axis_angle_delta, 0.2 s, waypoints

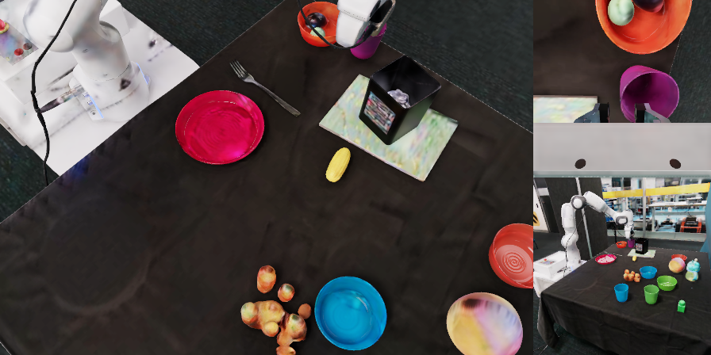R 429 390 113, -3 12 -99, -17 98 12, 27. Camera 749 -270 775, -31 34 -89, 74 67 0

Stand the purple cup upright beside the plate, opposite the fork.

position: -0.1 0.1 -1.3; rotation: -0.64 -0.76 -0.05 0.2; gripper: 2.8
